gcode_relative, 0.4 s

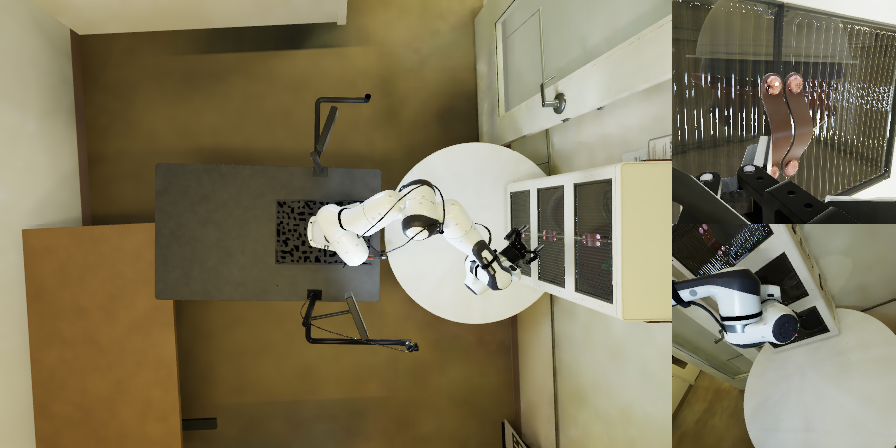R 771 3 413, 78 62 -11, -62 78 -2, 89. Camera -9 73 2016, -1 -2 -100, 100 1 -1

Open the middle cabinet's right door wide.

G91 G1 X11.3 Y0.6 Z-0.3 A0.4 B-0.6 C0.2 S89.2
